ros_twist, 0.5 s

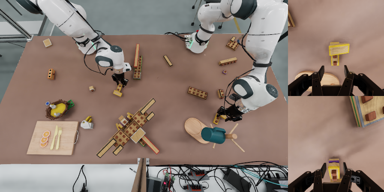R 398 -186 33, 23 -10 -97, 42 91 1, 53. L 688 579 77, 22 -14 -97, 52 85 -1, 60. Camera 827 28 939, -34 -2 -94, 0 100 -2

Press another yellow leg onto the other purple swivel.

right_twist: {linear: {x: -0.019, y: 0.009, z: 0.076}, angular: {x: 0.00, y: 0.00, z: 0.00}}
right_gripper: {position: 0.052}
left_twist: {linear: {x: 0.000, y: 0.000, z: 0.000}, angular: {x: 0.00, y: 0.00, z: 0.00}}
left_gripper: {position: 0.060}
